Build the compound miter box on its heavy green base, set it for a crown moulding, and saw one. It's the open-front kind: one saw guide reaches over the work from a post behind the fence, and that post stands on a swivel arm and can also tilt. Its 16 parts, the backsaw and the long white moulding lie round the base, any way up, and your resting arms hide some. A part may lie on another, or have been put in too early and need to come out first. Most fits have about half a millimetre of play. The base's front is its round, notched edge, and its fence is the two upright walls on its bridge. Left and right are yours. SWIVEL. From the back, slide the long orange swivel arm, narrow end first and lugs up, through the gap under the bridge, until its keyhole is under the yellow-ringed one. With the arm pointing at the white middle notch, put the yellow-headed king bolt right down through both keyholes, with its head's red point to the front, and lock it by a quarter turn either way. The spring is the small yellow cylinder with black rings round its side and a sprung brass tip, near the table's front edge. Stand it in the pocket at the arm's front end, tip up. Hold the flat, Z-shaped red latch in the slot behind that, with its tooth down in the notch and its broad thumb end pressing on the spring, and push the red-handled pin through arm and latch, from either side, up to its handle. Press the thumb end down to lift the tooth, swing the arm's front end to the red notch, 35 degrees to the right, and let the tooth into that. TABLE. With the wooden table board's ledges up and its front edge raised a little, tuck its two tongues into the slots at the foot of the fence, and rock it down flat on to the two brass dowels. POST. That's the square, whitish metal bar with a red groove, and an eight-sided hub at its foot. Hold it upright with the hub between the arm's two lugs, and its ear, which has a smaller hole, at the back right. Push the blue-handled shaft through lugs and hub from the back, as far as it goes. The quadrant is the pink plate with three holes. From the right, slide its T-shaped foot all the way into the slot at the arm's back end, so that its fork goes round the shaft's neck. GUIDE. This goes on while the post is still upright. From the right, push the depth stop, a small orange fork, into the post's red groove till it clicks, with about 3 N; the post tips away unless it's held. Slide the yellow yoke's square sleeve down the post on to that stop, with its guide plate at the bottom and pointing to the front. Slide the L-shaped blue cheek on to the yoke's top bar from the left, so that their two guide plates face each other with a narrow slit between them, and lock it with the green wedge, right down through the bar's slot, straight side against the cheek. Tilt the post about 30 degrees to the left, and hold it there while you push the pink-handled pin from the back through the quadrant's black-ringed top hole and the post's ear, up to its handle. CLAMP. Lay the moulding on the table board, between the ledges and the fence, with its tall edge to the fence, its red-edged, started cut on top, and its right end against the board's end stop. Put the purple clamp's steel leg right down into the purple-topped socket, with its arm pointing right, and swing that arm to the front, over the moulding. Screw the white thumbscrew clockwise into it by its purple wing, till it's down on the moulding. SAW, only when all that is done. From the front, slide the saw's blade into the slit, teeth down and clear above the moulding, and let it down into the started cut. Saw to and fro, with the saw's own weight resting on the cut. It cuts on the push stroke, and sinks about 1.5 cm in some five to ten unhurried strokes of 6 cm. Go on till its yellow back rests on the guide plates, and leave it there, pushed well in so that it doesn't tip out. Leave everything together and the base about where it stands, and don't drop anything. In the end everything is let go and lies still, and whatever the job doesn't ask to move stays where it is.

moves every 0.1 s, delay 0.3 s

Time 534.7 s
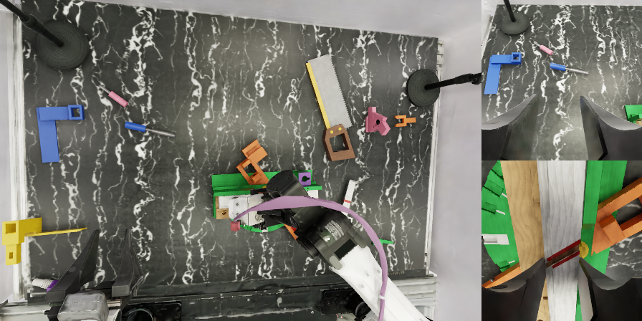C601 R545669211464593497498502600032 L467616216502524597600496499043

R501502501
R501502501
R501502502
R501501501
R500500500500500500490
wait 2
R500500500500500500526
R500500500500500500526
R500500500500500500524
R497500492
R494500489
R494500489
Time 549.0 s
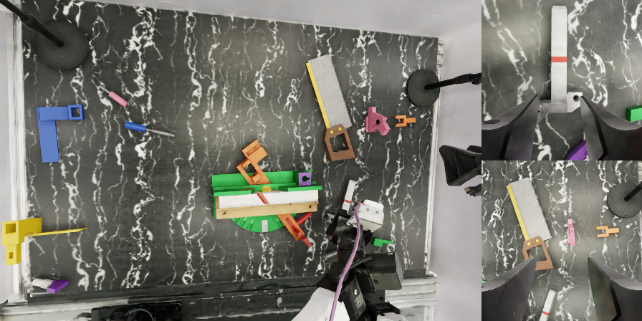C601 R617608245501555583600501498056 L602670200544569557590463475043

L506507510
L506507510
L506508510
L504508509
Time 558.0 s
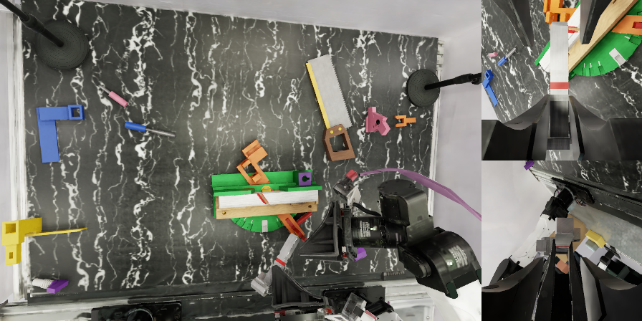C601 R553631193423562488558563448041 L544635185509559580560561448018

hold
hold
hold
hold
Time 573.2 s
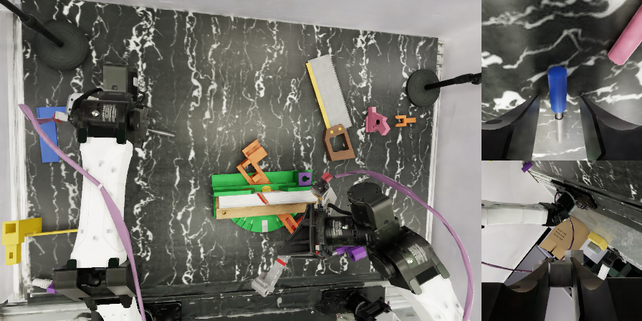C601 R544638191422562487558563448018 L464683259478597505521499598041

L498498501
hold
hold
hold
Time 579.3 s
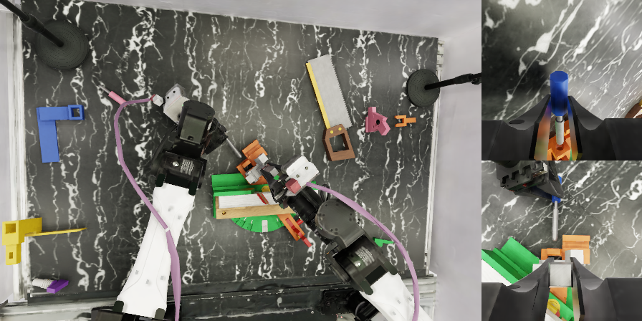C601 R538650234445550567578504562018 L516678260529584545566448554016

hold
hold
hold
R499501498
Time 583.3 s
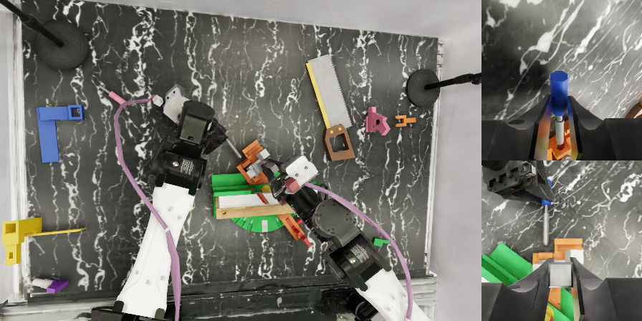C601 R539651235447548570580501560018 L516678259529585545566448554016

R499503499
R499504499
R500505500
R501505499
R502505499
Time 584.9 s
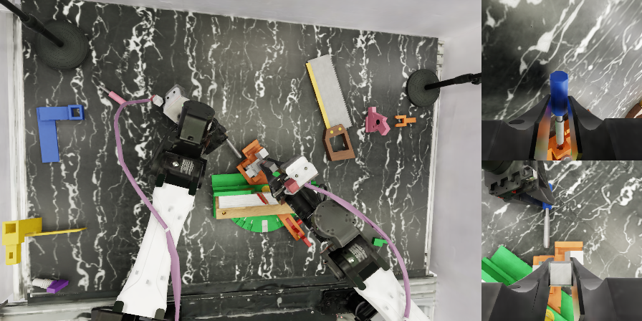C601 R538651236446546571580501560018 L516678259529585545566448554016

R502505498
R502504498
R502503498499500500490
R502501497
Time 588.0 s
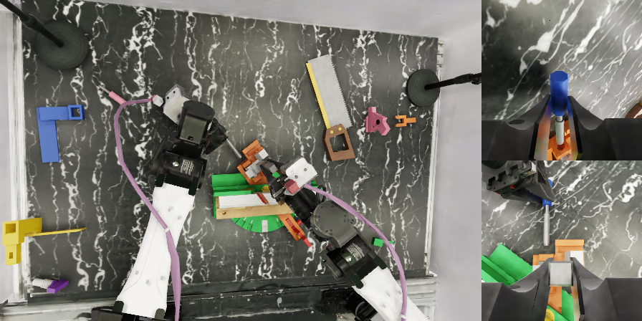C601 R539653235446546571580501560018 L516678259529585545566448554016

R500496501
R500496501
R500496501
R500496501
R500496501
R500496501
R500496501
R500496501
R500499500
R500502500
R500505500
R500507500
R500509500
R500512500
R500511500
R500510500
R499509500
R500509500
R499508500
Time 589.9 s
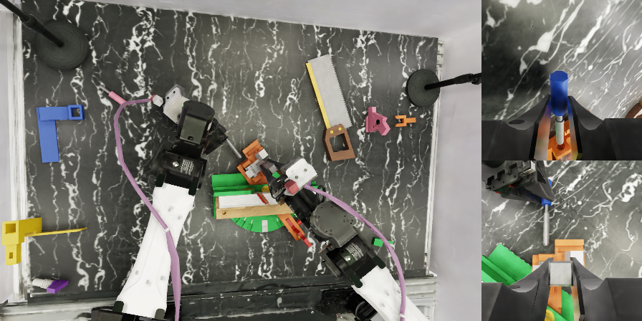C601 R539654235446545571580501560018 L516678259529585545566448554016

R499507500
R499505500
R499502500
hold
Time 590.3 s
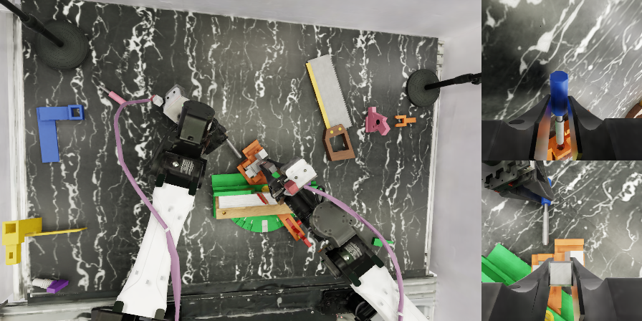C601 R539655235446545571580501560018 L516678259529585545566448554016

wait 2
L502500499
L504500497502500499490
L506500495
L507499494503500498490
L508496499503501498490
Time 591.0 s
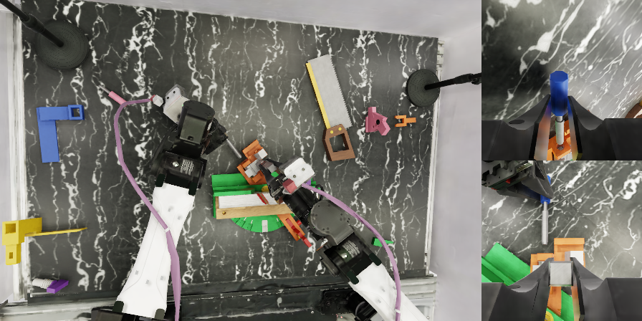C601 R539656235446545571580501560018 L516678259529585545566448554016

L508495502503500498490
L506496504503500498490
L505497503
L505497503
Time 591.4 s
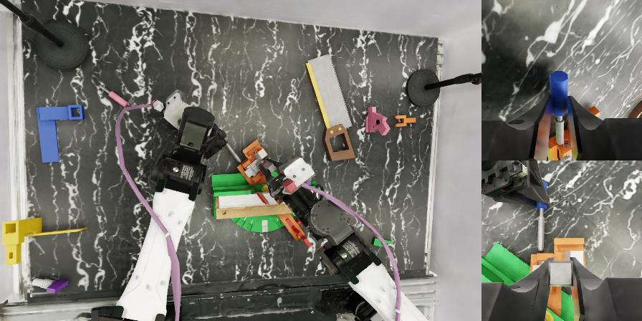C601 R539656235446545571580501560018 L516679257530584545567448553016

L505497502
L504497502
L503498501
L502499501
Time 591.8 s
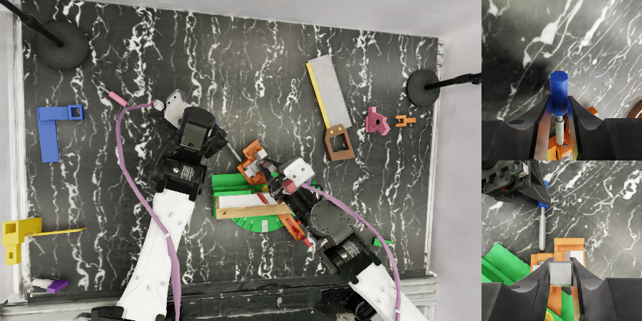C601 R539656235446545571580501560018 L517678257530584546567447553016

hold
hold
hold
hold
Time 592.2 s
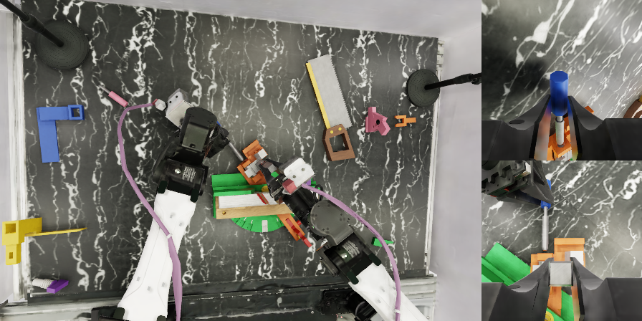C601 R539656235446545571580501560018 L518677258531583547566446552016

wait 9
L500501499
L500502498
L501502498
L502501498
L502499499
L502498499
L501498499
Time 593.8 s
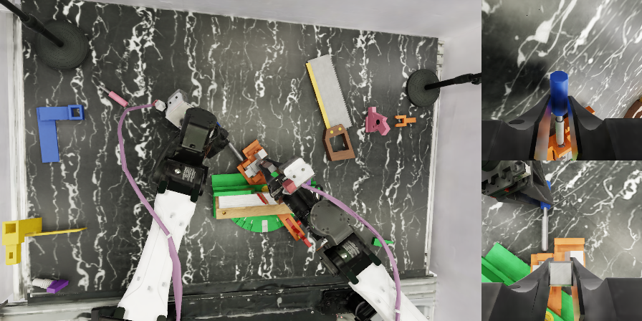C601 R539656235446545571580501560018 L518678257531583546566446553016

L500497499
L500497499
L500497498
L501497499
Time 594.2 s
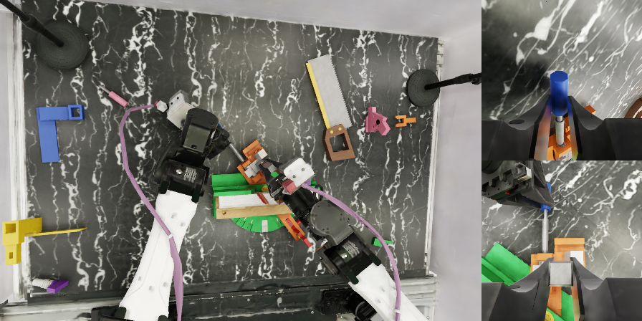C601 R539656235446545571580501560018 L518678257531583546566447553016

L502496499
L502496500
L502496500
L502496500
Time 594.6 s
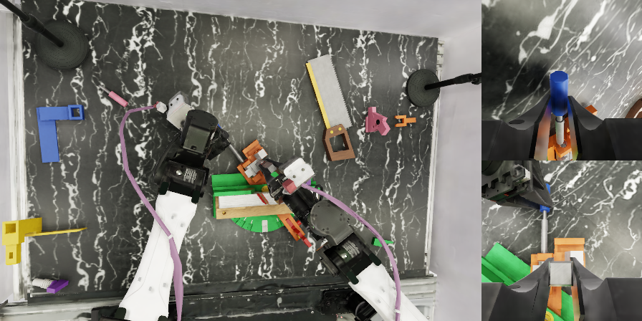C601 R539656235446545571580501560018 L518679256531583546566447553016

L502496500
L502496500
L502497500
L502498500
hold
L498501501
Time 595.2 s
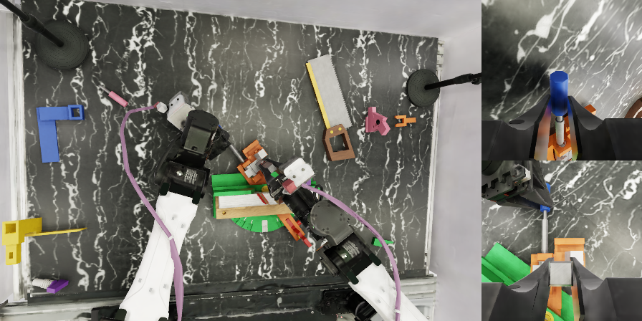C601 R539656235446545571580501560018 L519678256531583547566446552016

L498501501
L498501501
L498501501
L498501500
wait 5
L502500498
L504500496
L504500495
L503499495
L504500495
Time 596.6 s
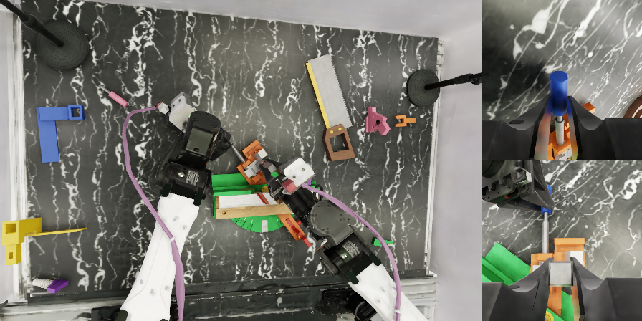C601 R539656235446545571580501560018 L519678256531583547566446552016

L505500494
L506500493
L506500493
L504500495
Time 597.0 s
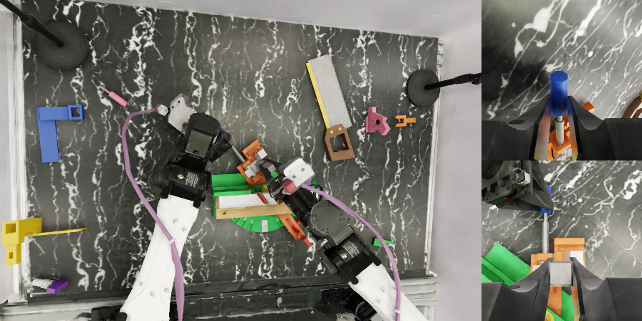C601 R539656235446545571580501560018 L519678255531582547565445553016

L502500497
L501499498
L501499498
L501499498
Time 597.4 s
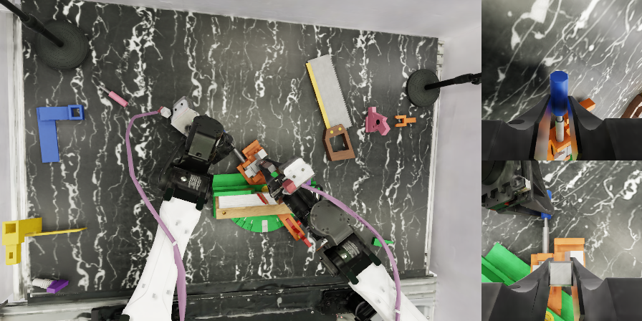C601 R539656235446545571580501560018 L520678254531583547565445553016

L501499498
hold
hold
hold
hold
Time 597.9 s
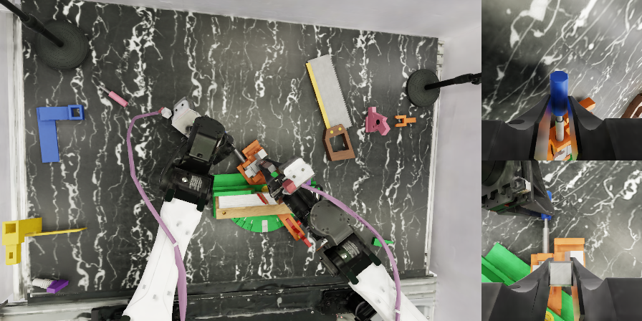C601 R539656235446545571580501560018 L521678254531583547566446552016

L503500496
L506500492
L508501489
L509501488
L507501491
L505501493
L505501494
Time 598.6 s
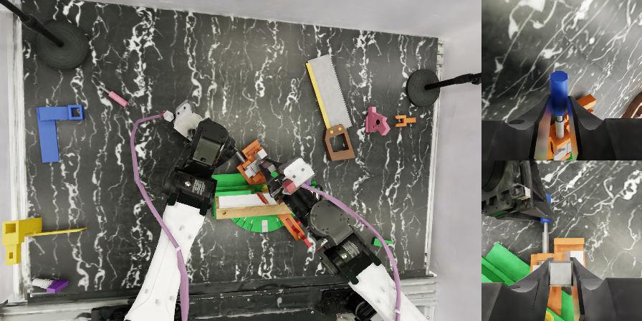C601 R539656235446545571580501560018 L522678251530583547566446552016

L505502494
L506502493
L507502492
L508502491
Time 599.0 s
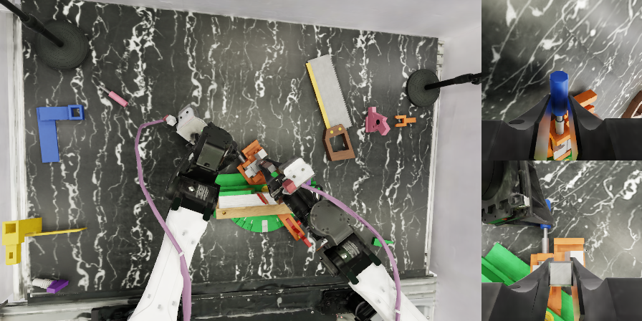C601 R539656235446545571580501560018 L523677250529583548565446553016

L509502490498502498490
L509502489498503498490
L510503488498503498490
L510503489498503499490
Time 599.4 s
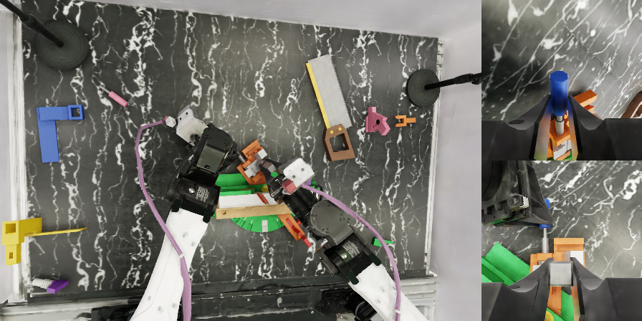C601 R539656235446545571580501560018 L523677250529582549565445553016

L510503489497503499490
L510503489497503499490
L510503489497503499490
L510503489497503499490
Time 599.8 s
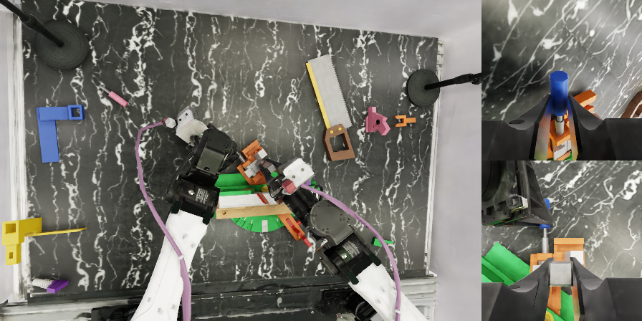C601 R539656235446545571580501560018 L523677250529581550565445553016

L510503489497503499490
L509503489497504498490
L509503489496504498490
L509502490496504498490
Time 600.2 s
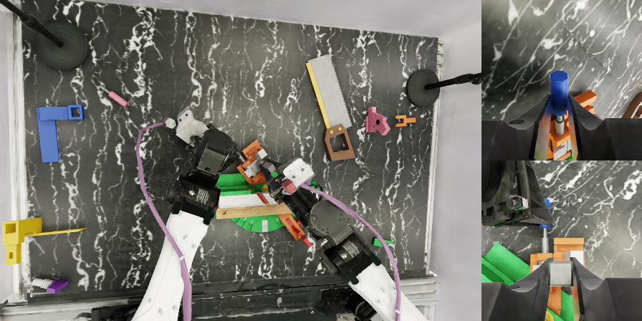C601 R539656235446545571580501560018 L523677250528581551565445553016

L509503489496504498490
L509502490496504498490
L509502490497504498490
L509502490497504498490
L509502490497504498490
L509503489496504498490
L509503490496504498490
L508503491496504498490
L506504493495504498490
L505504494495505498490
L504504496495505497490
L504503497495505497490
L505503497495505497490
L505503497495505497490
L505503497495505497490
L505503497495505497490
L505503497495505497490
L505503496495505497490
L505503497495505497490
L505503497495505497490
L505503497495505497490
L505503497495505497490
L505503497495505497490
L505503497496505497490
L505504495495505497490
L506504495495505497490
L506504493494506496490
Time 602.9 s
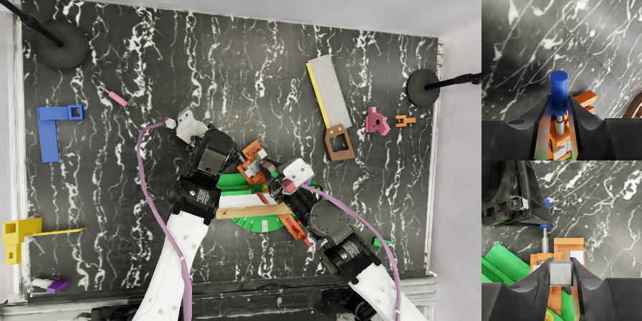C601 R539656235446545571580501560018 L523677250528582551565445553016

L507504492494506496490
L507504493494506496490
L507505493494506496490
L507504493494506496490
L507504493494506496490
L507504493494506496490
L507504493494506496490
L507504493494506496490
L507504493494506496490
L507504493494506496490
L507505493494506496490
L507505493494506496490
L507504493494506496490
L507504493494506496490
L503502496497503498490
L500500500500500500490
hold
L501502497497502499490
L503504495495504498490
L501503497496503499490
L500502500498501499490
L498500502
L496500505500500500490
L496500505
L496501504
L496501504
L496501504
L496501504
L496501504
L496501504
L496501504
L496500504
L497500504
L497500503
L498500503
L499500502
hold
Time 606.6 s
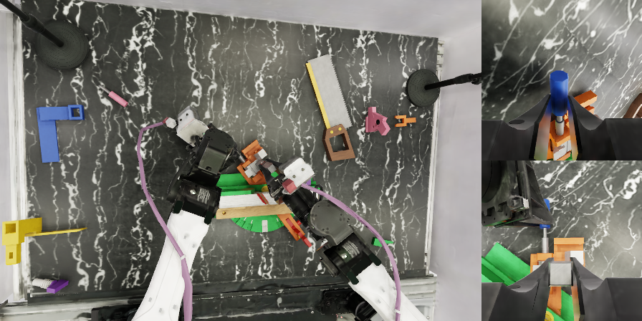C601 R539656235447545571580501559018 L523677250527582550565446553016

hold
hold
hold
hold
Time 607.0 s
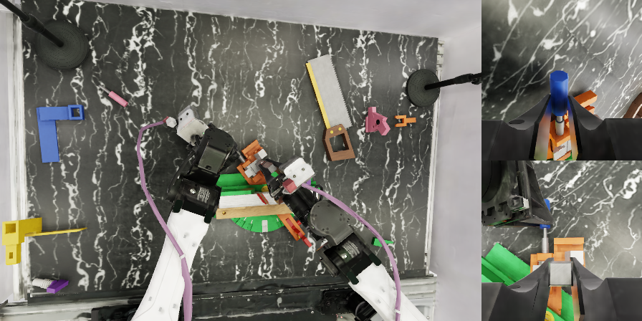C601 R539656235447545571581502559018 L523677250528582549565446553016

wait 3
L497500504
L496500506
L495500507
L495500506
L495499506
L494499506
L494499506
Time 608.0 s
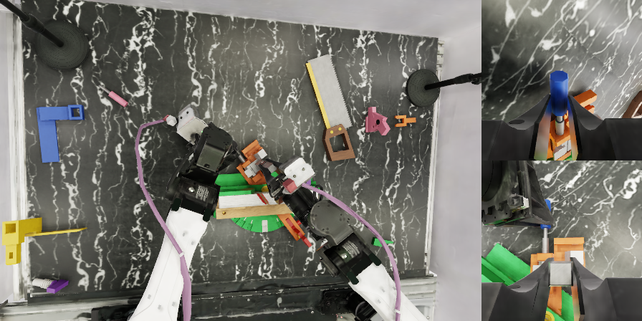C601 R539656235447545572581502559018 L523678250530582548566445552016

L494499506501497501490
L495500506
L495499505
L495499505501498501490
L495499505
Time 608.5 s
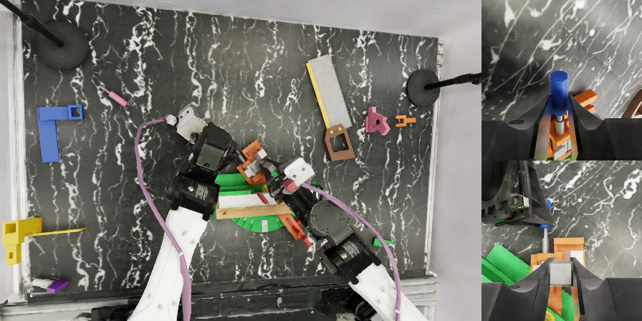C601 R539656235447545572581502559018 L523678250530582548566445552016

L495499505
L496499505
L497499504
L497499504
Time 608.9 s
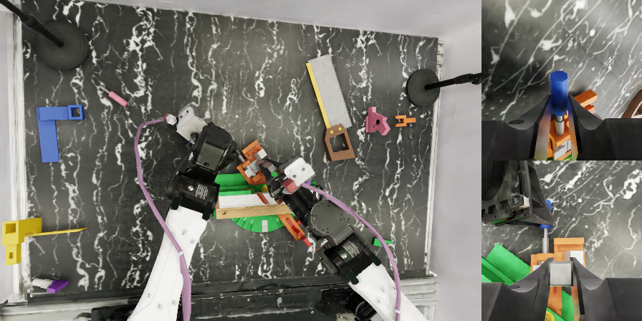C601 R539656235447545572581502559018 L523678250530582548566446552016

L498499503
L498499503
L499500502
hold
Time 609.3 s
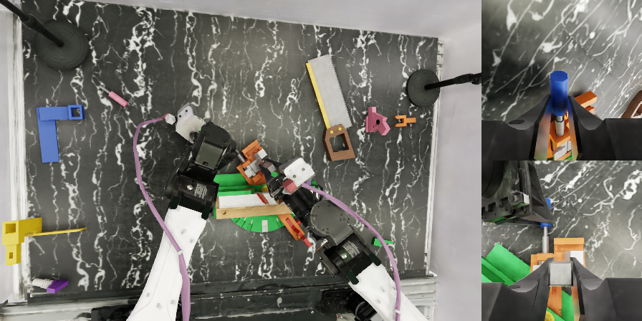C601 R539656235446545571580501560018 L522677251530582548566446552016

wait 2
L501501499500501499490
L503502498498502498490
L504502497498503498490
L505502496497504497490
L507502494498504498490
L509502491498504498490
L511503488498503498490
L511503487498503498490
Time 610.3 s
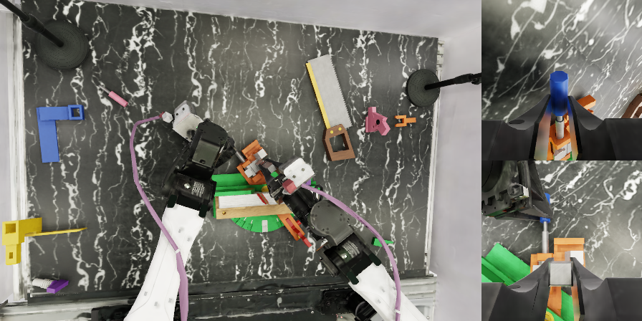C601 R539656235446545571580501560018 L521677253529582549565445553016

L511503486497502498490
L512504485496502497490
L513505484495503496490
L513505484495504496490
L514505484495505496490
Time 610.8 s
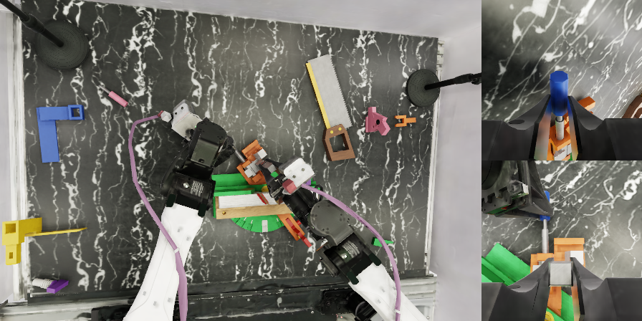C601 R539656235446545571580501560018 L520677253529582549565445553016

L515505484496505497490
L515504484496505498490
L515503483497505498490
L515503482497504498490
L516503481498503498490
L515503480497502498490
L514504480496501497490
L514504480496502497490
L515505480495503496490
L516504480495505497490
L516504481495506497490
L516504481496505497490
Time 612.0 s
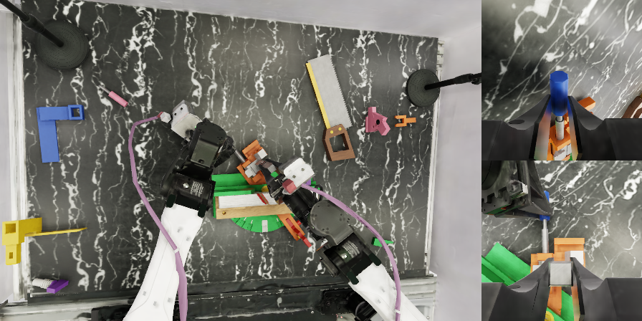C601 R539656235446545571580501560018 L520677253529582550564445553016

L515503481497504498490
L515503481497504498490
L515503481497504498490
L515503481496504498490
L514504482496504498490
L513504482495504498490
L513504483495504498490
L512504483495504498490
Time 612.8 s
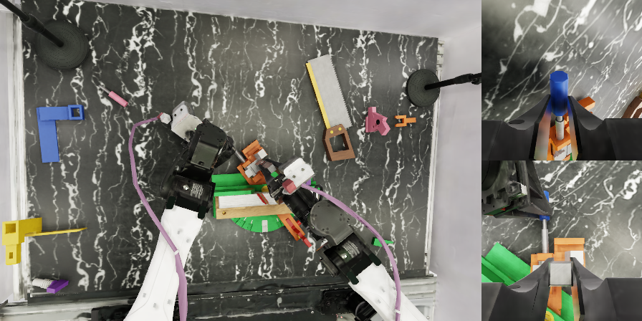C601 R539656235446545571580501560018 L520677253528581551564444553016

L512504484495504498490
L512504484495505497490
L512504485494505497490
L512504485494505497490
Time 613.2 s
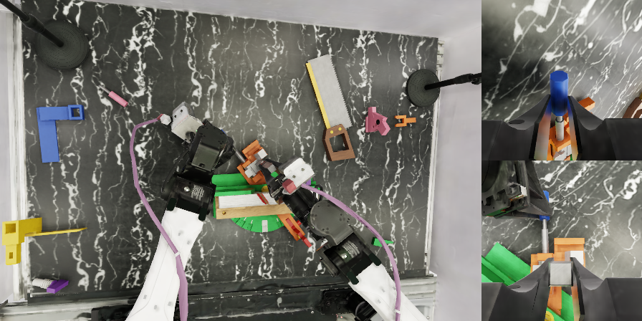C601 R539656235446545571580501560018 L520677253528581552564444553016

L512504485494505497490
L512503485494505497490
L512504485494505497490
L513503485494505497490
L512503485494505497490
L512504485494505497490
L512504485494505497508
L512504485494505497500
L513503485494505497500
L512503485494505497500
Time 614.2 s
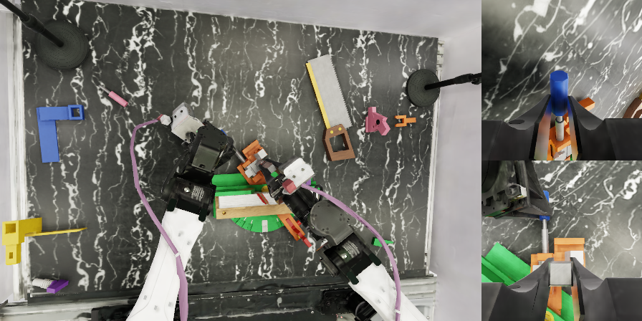C601 R539656235446545571580501560018 L520677253527581553564444552016

L512504485494505497500
L512503485494505497500
L512503485494505497500
L512503485494505497500
L512504485494505497500
L512503485494505497500
L512503485494505497500
L512504484494505497500
L512503485494505497500
L512503485494505497500
L512503485494505497500
L512503485494505497500
L512503485494505497500
L512503485494505497500
L512503485494505497500
L512503485494505497500
L512504484494505497500
L512503485494505497500
L513504485494505497500
L513505485494505497500
L514506486494505497500
L514507486494505497500
L514507486494506497500
L514506486494506497500
L513507486494505497500
L509506490495504497500
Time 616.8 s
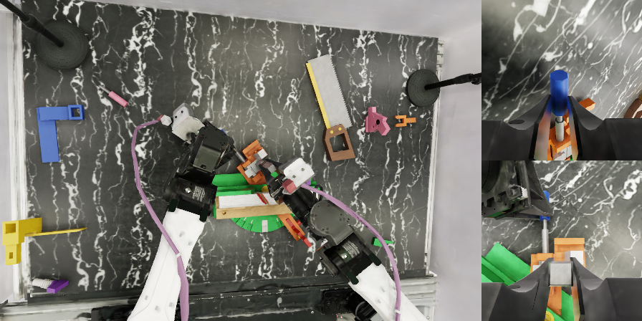C601 R539656235447545571580501559018 L521677253527581553564444553016

L494504504
L490503507
L492503506
L493503506
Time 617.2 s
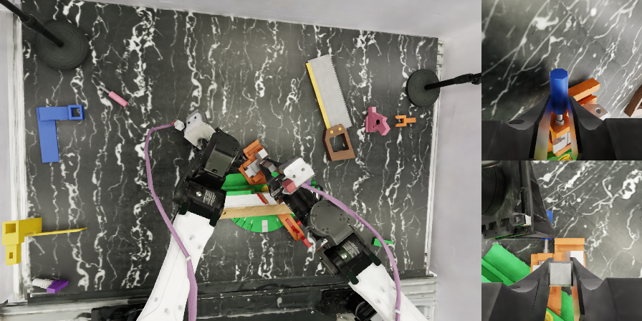C601 R539656235447545572581501559018 L527678247532583546566446551016

L494503507
L494503507
L495503506501498502500
L495503506501498502500
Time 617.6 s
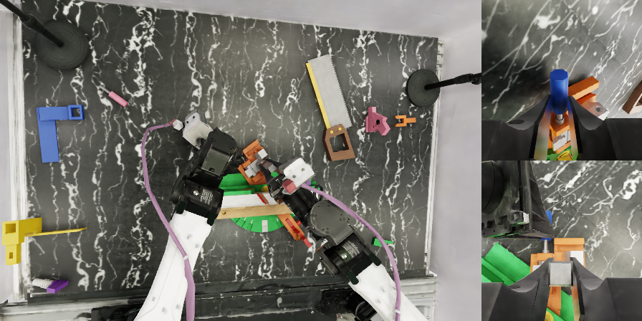C601 R539656235447545571580501559018 L526678246534583545565445552016

L496502506502498502500
L496502506502498502500
L497502505502499502500
L497501504501499502500
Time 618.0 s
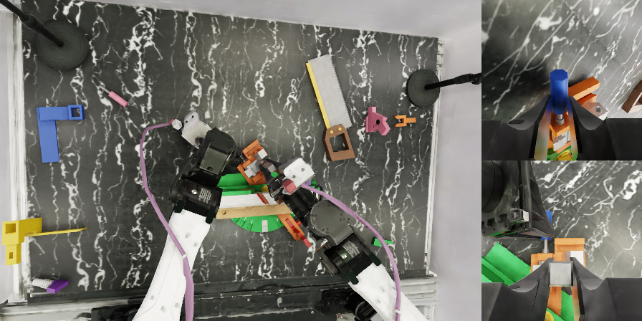C601 R539656235446545571580501560018 L526678246535583544565445552016

L497501504501499502500
L497501504501499502500
L497501503
L497501503
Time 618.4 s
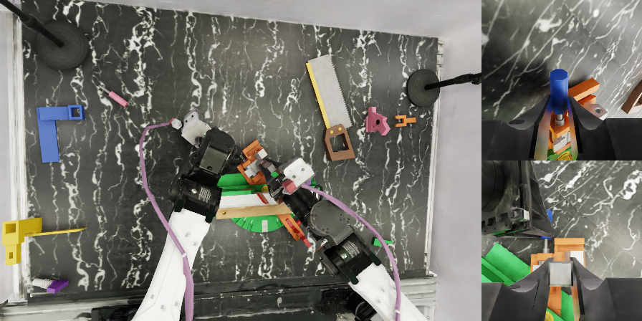C601 R539656235447545572581501559018 L526678247535582544565444552016

L497501502
L497501502
L497501502
L497501502
L497501501
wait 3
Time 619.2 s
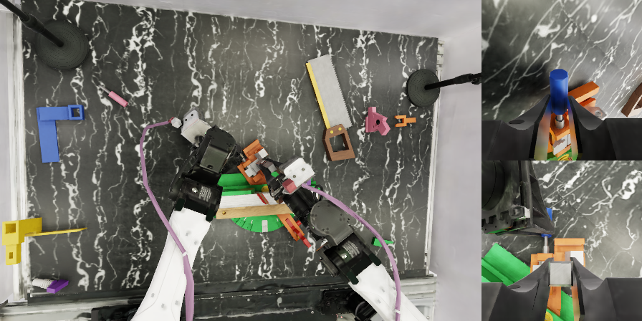C601 R539656235447545572581501559018 L526678248533583546565445552016

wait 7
L501501497
L501501496
L502501495
L503501494
L504501493
L505501492
L505501491
L506501490
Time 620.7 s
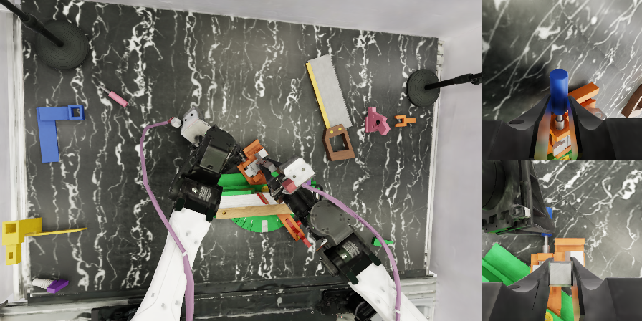C601 R539656235447545572581501559018 L526678248533582546565445552016

L507501489
L507501488
L507501487
L507501487
